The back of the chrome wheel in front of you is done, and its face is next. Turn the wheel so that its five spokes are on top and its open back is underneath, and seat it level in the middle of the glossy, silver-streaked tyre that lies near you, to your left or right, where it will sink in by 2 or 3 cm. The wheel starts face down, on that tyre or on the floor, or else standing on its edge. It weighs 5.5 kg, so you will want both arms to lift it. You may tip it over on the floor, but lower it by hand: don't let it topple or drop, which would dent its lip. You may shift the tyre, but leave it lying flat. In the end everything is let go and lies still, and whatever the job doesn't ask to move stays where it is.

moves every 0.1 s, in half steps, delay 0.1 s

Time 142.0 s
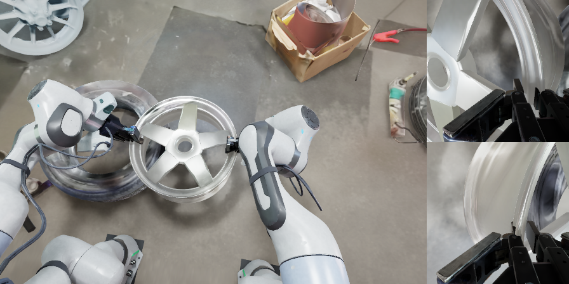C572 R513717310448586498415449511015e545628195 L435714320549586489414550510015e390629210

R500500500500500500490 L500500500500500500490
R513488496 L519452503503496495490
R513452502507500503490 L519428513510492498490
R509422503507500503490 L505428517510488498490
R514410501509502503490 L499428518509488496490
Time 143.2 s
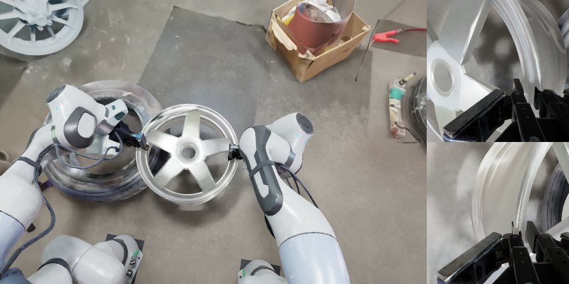C572 R518729308449586494414450512015e546628200 L439723317546587483413548513015e392628214

R576404482511502502490 L504430511509486494490
R569404486510502500490 L498430513509486494490
R563402487512502500490 L490428514509486492490e481506461
R557398490512502498490 L484428515507484493490
R553398491512502498490 L480428516507484493490
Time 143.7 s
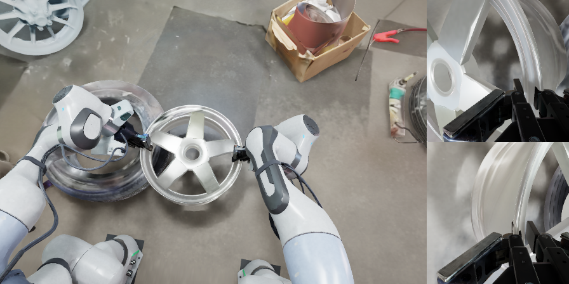C572 R521730306448585493415449512015e547628200 L443723317545587483413548514015e393628214

R551398491512502498490 L478428516507486493490
R549398491512502498490 L478428516507486493490
R550392493514502500490 L479422518509484492490
R548384496514504500490 L481414520510484490490
R546376498516504501490 L481404522512482488490
R545366500518504501490 L484396523514482487490
R543360501519506503490 L484386523514480485490
R540364499519504503490 L481388522514482487490
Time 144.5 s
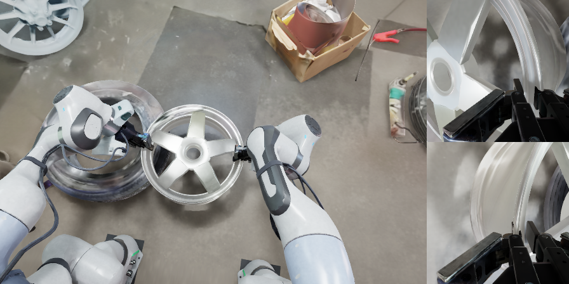C572 R522728307448585495415449512015e547628199 L443722318546587484414549513016e392628214

R536362500519504503490 L481380520514482485490
R535362500519504505490 L481374520516480485490
R531358503519506505490 L483368521516480485490
R525354506519506507490 L478364524517480483490
R500500500500500500490 L500500500500500500490
